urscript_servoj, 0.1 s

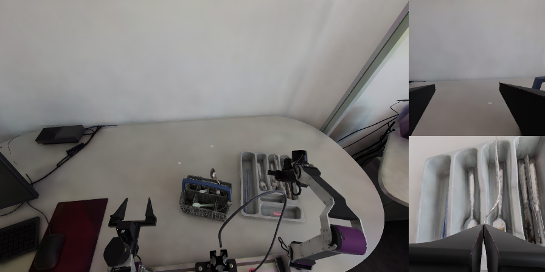R joints -13 89 53 -29 -14 5, 344 -341 105, 44 11 -89, -21 -95 -22, 2. L joints 4 0 2 -1 8 0, 236 284 224, 100 -6 3, -6 -100 -2, 87. Camera -56 38 906, 66 -4 -75, -8 -100 -2
servoj([-0.2288, 1.5515, 0.9265, -0.5138, -0.2379, 0.0807]) # right
rq_move(248) # right
servoj([0.0719, 0.0076, 0.0347, -0.0123, 0.1433, 0.0007]) # left
rq_move(0) # left

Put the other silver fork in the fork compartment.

servoj([-0.2359, 1.5500, 0.8106, -0.3788, -0.2127, 0.0101]) # right
rq_move(255) # right
